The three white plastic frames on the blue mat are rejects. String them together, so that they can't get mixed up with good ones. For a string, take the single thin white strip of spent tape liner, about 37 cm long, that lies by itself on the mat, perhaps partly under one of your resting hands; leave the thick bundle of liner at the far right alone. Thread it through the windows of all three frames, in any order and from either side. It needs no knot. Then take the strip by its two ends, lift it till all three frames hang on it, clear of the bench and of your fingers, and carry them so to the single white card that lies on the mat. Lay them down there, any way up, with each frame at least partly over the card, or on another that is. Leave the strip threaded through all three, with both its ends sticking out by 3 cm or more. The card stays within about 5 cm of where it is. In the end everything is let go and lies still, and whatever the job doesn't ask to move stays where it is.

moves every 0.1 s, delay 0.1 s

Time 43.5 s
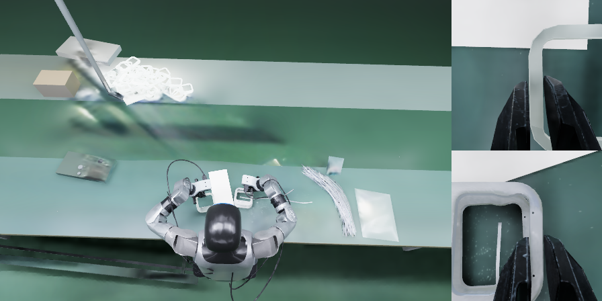C559 R528791366441580510516500599009e568748317 L479782357548587510523499403009e432746316

R499508498499499499518
R498505497499499499518
R498504497499499500513
R498503498
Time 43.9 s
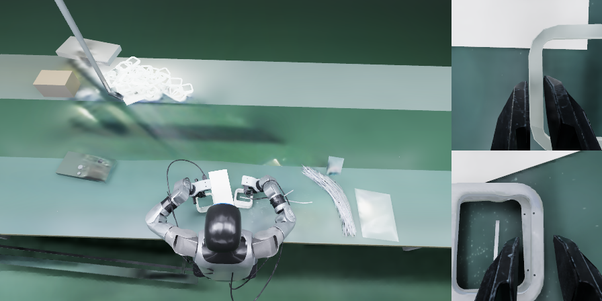C559 R528793366442581509516500599025e568749318 L479782357548587510523499403009e432746316

R498502498
R498502498
R499502498
R502496498499499499500
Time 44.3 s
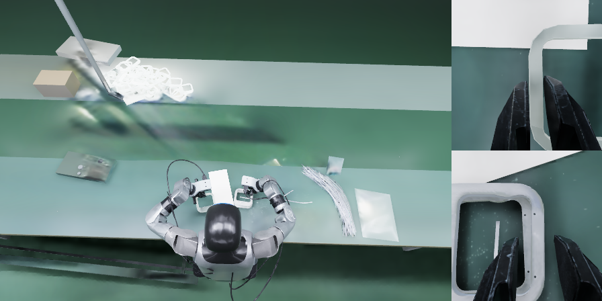C559 R528793366441581509516501599025e568749318 L479782357548587510523499403009e432746316

R505490499500499498500
R506485499500499497500
R505483500500499497500
R509486501500499496500
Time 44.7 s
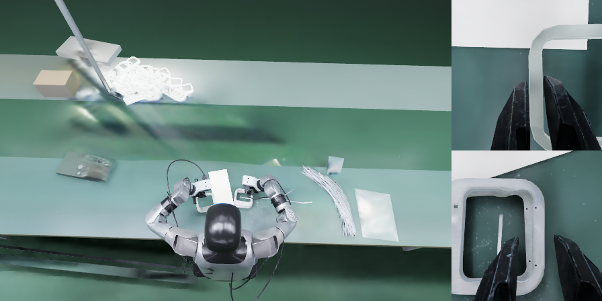C559 R530790365444582508515501599025e569747318 L479782357548587510523499403009e432746316

R513489501500499495500
R515491500501499495500
R515492500501498494500
R515492500501498494500
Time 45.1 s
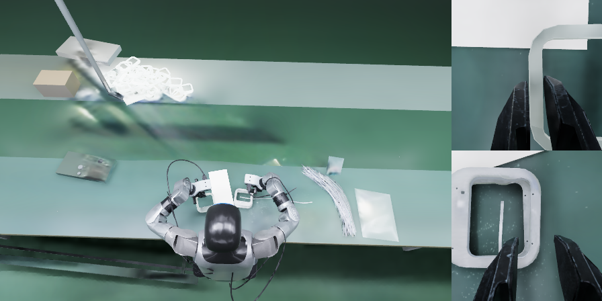C559 R534787365448585507514500599025e571744318 L479782357548587510523499403009e432746316

R516492500500498494500
R514493500500498495500
R514495500501498495500 L505500502
R516497500501499494500 L510499503500502500492
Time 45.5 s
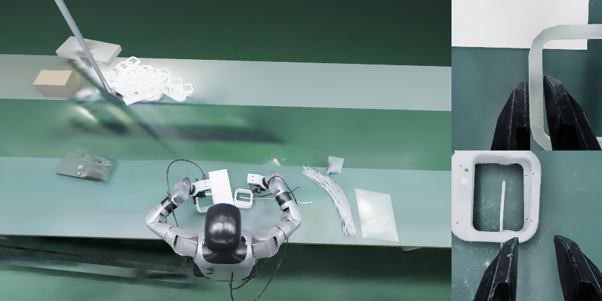C559 R539785365454589505511500599025e573741317 L480782357549587510522499403009e433746317

R518497500501499494500e507486499 L512500503500503501492
R518497500500499494500e506485500 L510502503499503502492
R516497499499499495500 L510503503498502501492
R516499498499499495500 L511503503498502501492
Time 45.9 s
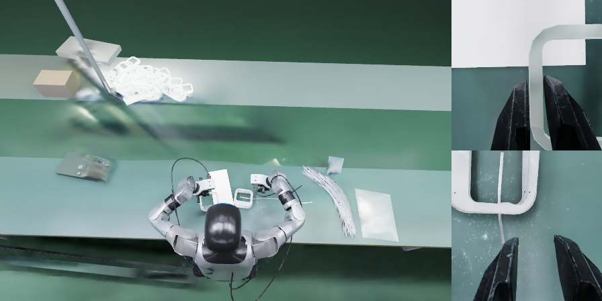C559 R546784364462592505509498600025e574738317 L486781358549587508517500401009e436746321

R516498499500500495500 L510503503498502501492
R517498500500500495506 L511502503499502501492
R518498501501499494506 L512502504499502501492
R519498501501499494500 L513502504499502501492
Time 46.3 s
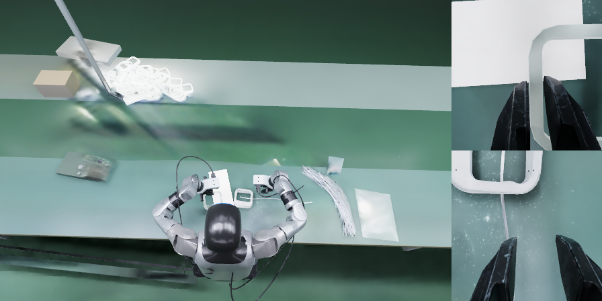C559 R550784363466594504508499600029e575736316 L490781359550586506514499401009e439747324

R520498500501499494500 L513502504499502502492
R519498500501500494500e504488498 L513502504499502501492
R520498500500500494500e504487499 L513502504499503501492
R518499499499500495500 L513502505
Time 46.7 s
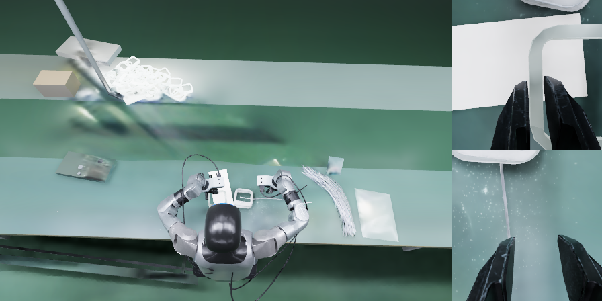C559 R556783363474596504506497600031e576734316 L496781360550587504510499401009e443747327

R511501498 L508501504500502501492
R513499499500500497500 L508502503500502501492
R516499499501500495500 L511501504500502501492
R519499499501500494500 L514501505500503501492
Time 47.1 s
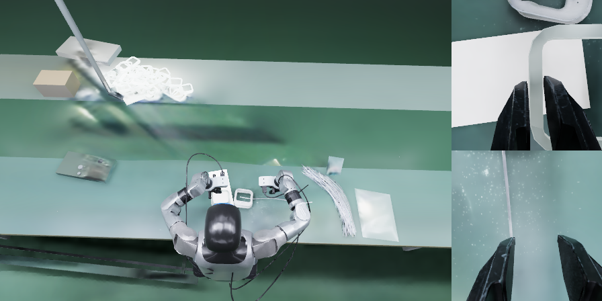C559 R560783362478597503504498600031e577732315 L500781361550587502507499400009e447746329

R521500499500500494500 L514501505500503501492
R521500499500500494500 L514502504500503501492
R522500498500500494500 L515501504500503501492
R521500498500500493500 L514501505
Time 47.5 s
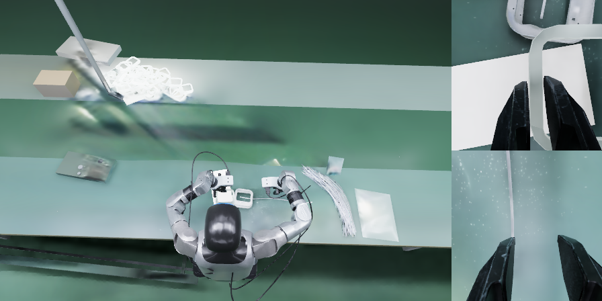C559 R565784362484599503502498600031e578731314 L506781362550586500502499400009e452746332

R515500498500501495500e502492498 L508501504500501501492
R516500498500501495507e502491498 L509502504500502501492
R517500498500501496507 L512502504500503501492
R517502497500500496500 L515502504500503501492
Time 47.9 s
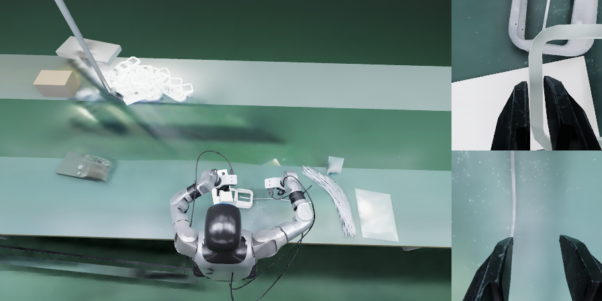C559 R571784360491600502500498600037e579728314 L511781363550586498499499400009e456746334

R519500498501500495500 L514502504500503501492
R521500497501500494500 L514502505500503501492
R522501497500500493500 L514502505500503501492
R522500497500501493500 L514502505500503501492
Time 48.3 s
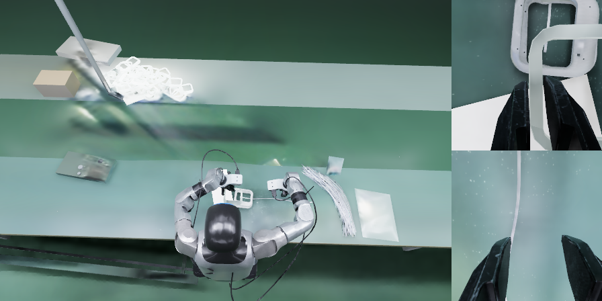C559 R575784359496600502498498600037e579728313 L516781364550586496495498400009e461745335

R517500498500501495500 L509502504
R517500497500501495500 L509504503500502501492
R519501496500501494500 L510505503501502502492
R522501496500501493500 L513506504501503501492
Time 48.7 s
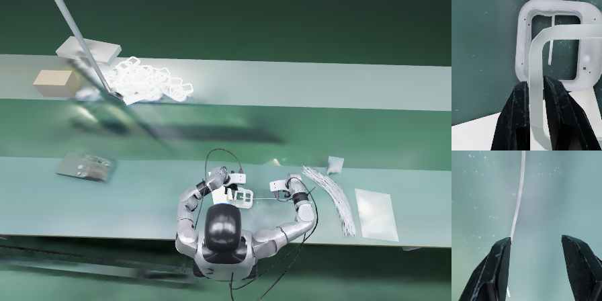C559 R580785359501600502497498600037e579727312 L521782365550586494492498400009e465744336

R523500496501500493500 L512506505
R523500496501500493500 L512506505501502501492
R523500495500500493500 L513506504501503501492
R522501495500501494500 L512506505501503501492
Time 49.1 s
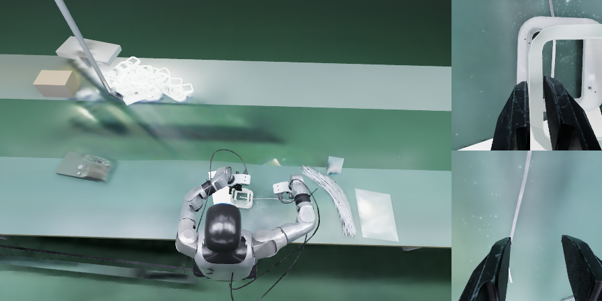C559 R585785357508600502495498600037e580727311 L526784365550586492488497401009e471744336

R523501495500501493506 L508507504
R523501494500501493506 L504507503
R523500494500500493500 L502507502
R523500493500501493500 L503508502
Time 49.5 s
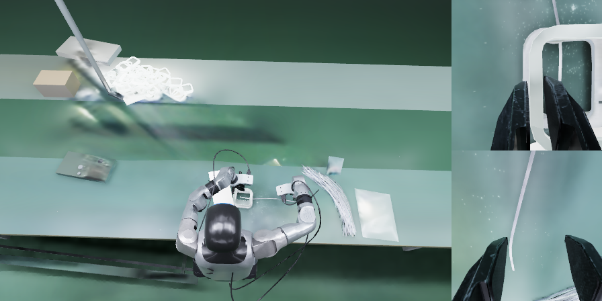C559 R591786356515599502493499600043e580727310 L529786366550586491487498401009e475744336

R523500493500501492500 L503509501
R524500493500501492500 L502510501
R521500494500500493500 L502508500
R521500494500500492500 L500507501
